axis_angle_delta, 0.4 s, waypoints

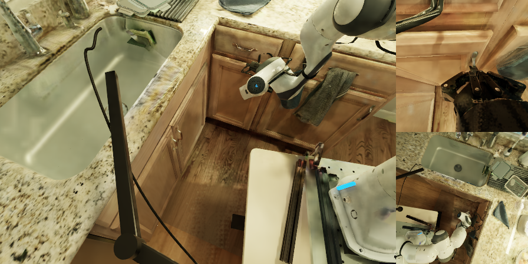R 244 -617 -307, -21 -70 -68, -96 29 1, 8. Camera 434 240 520, 10 -52 -85, -98 -19 0

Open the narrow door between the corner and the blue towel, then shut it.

position: -0.2 -0.9 0.2; rotation: 0.25 -0.21 0.95 0.5; gripper: 0.0
